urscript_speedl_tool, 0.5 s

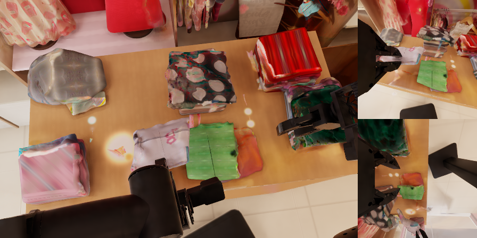R 305 837 235, -48 87 -5, -87 -49 -7, 69. L -64 799 129, -12 80 58, 23 59 -77, 16. Camera 1004, -2 95 32, 100 2 0

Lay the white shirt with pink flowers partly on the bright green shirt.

speedl(in_tool([0.000, 0.000, 0.000, 0.00, 0.00, 0.00]), a=5) # right
rq_move(82) # right
speedl(in_tool([0.049, 0.162, 0.135, -0.14, 0.00, 0.01]), a=5) # left
rq_move(255) # left
